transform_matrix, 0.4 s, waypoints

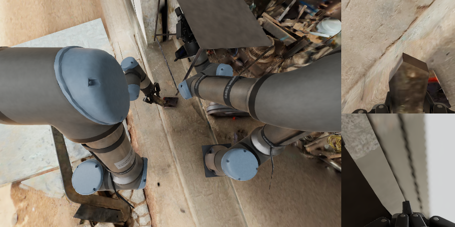R 591 -82 641, 59 49 64, -76 61 23, 0. L 385 35 228, -24 -35 -91, 82 -57 0, 44. Camera 81 -1 1054, 24 -5 -97, -7 -100 4
right matrix: 0.278 -0.760 0.587 0.591 0.625 0.608 0.490 -0.082 -0.729 0.230 0.644 0.641; gripper: 0.000
left matrix: 0.513 0.824 -0.239 0.385 0.748 -0.566 -0.347 0.035 -0.421 -0.001 -0.907 0.228; gripper: 0.044

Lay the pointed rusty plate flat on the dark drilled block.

right matrix: 0.285 -0.760 0.584 0.592 0.628 0.608 0.485 -0.083 -0.724 0.229 0.651 0.644
left matrix: 0.252 0.959 -0.133 0.385 0.844 -0.285 -0.454 -0.063 -0.473 0.002 -0.881 0.201; gripper: 0.004
